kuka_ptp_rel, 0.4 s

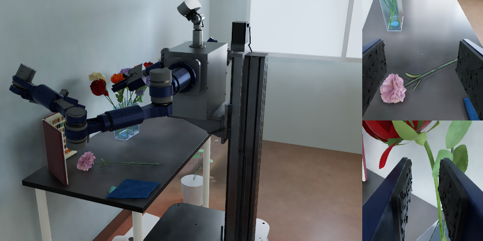R joints -60 81 55 -136 0 96 9, 543 -132 304, 85 24 -46, 39 -88 27, 19. L joints 1 31 -15 -76 -147 86 73, 456 311 345, -9 -88 -46, -100 9 1, 51. Torso joints 507. Base. Camera -492 1564 844, 35 -87 -34, -93 -37 0

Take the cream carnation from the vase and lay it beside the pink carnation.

R: PTP_REL {A1 -1.10, A2 -3.91, A3 1.93, A4 -1.01, A5 1.16, A6 -5.58, A7 -0.07}
R: GRIP(19.0)
L: GRIP(51.8)
